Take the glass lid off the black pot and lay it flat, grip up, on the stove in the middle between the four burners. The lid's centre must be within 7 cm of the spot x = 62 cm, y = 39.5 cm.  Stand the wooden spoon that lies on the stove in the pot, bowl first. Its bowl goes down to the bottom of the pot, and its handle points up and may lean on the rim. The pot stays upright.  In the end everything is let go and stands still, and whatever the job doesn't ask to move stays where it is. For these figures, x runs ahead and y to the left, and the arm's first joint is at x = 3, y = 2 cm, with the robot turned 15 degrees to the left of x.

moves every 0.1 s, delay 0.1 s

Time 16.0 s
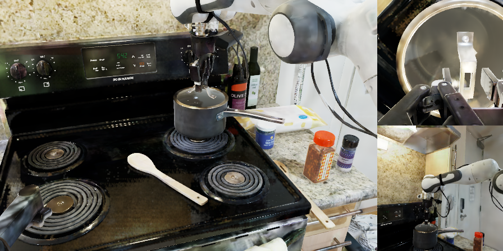C529 R508607506498600499457498410041e557531398

hold
R501501498
R502500497
R504498496
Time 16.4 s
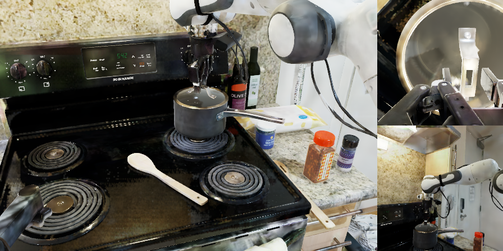C529 R507608506498600501457500410041e557530397

R504498497
R504498499
R503499500
R502500501
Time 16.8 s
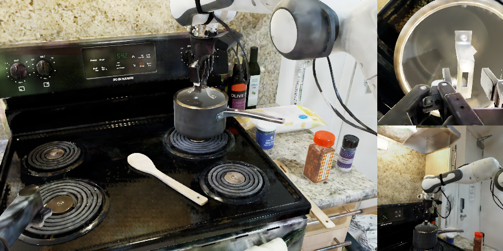C529 R508607505498600501457500410041e558529396

R501501502
R500501502
R499501502
R499501502
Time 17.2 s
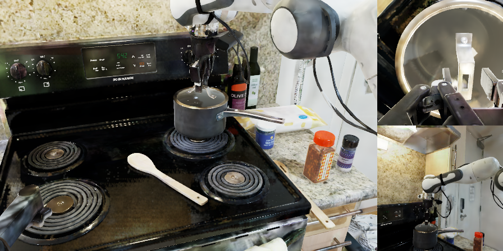C529 R508607505499600501457500410041e558528396

R499501502500500500460
R499501502500500500460
R499501502500500500462
R499501502500500500471
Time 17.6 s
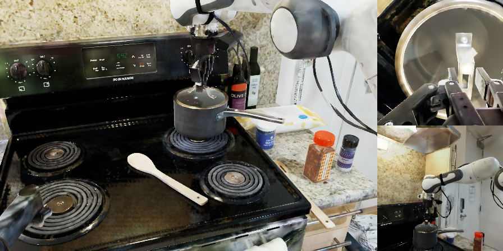C529 R508607505499600501457500410023e558528396

R499501502500500500481
R499501502500500500482
R499501502500500500482
R499501502
R499501502
R499501502
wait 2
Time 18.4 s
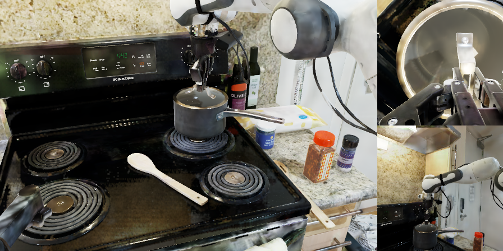C529 R508607505499600501457500410018e557529396

hold
hold
hold
R501501499
